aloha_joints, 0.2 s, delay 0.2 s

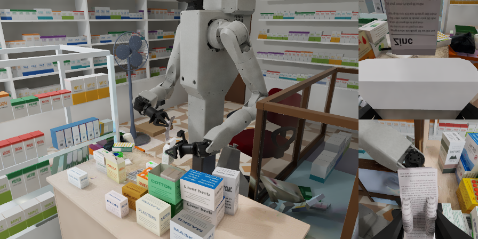R joints -11 -18 40 97 2 -9 78, 354 132 277, -41 82 -39, 90 44 -1, 33. L joints -27 11 3 -95 -1 -16 59, 350 139 131, 47 -85 -23, -87 -49 0, 69. Torso joints -144. Base. Head 0 66. Camera 1056 1335 813, -51 -79 -34, -84 54 0
[-0.473, 0.189, 0.059, -1.652, -0.009, -0.278, 1.037, 0.76, -0.194, -0.318, 0.704, 1.695, 0.034, -0.159, 1.368, 0.36, -0.144, 0.000, 0.000, 0.000, 0.001, 1.155]

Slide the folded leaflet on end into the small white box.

[-0.473, 0.189, 0.059, -1.652, -0.009, -0.278, 1.037, 0.73, -0.190, -0.310, 0.711, 1.601, 0.038, -0.063, 1.359, 0.31, -0.144, 0.000, 0.000, 0.000, 0.000, 1.156]
